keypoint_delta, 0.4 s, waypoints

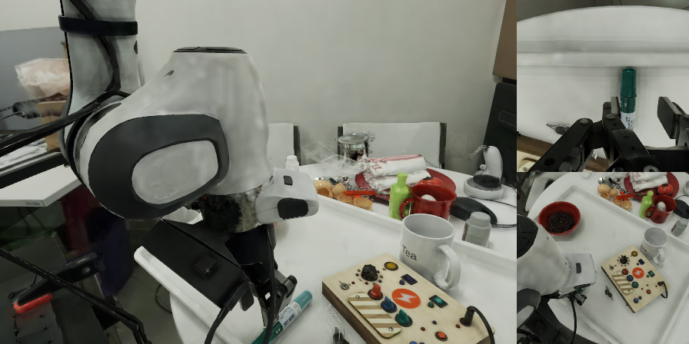R -26 349 331, 4 100 6, -72 -1 70, 42. Camera 425, -3 39 92, 100 8 0

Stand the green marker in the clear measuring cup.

R501553498509498499500500502
